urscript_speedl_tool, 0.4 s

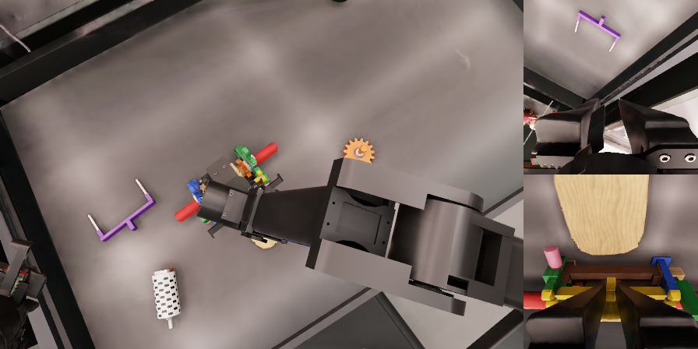R -48 710 84, -18 95 25, -80 0 -61, 10. L -317 457 -52, -32 88 34, -41 20 -89, 23. Camera 767, -1 98 19, 100 1 0

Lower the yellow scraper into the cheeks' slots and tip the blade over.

speedl(in_tool([-0.003, -0.001, -0.002, 0.02, 0.16, 0.00]), a=5) # right
rq_move(255) # right
speedl(in_tool([0.000, 0.000, 0.000, 0.00, 0.00, 0.00]), a=5) # left
rq_move(186) # left
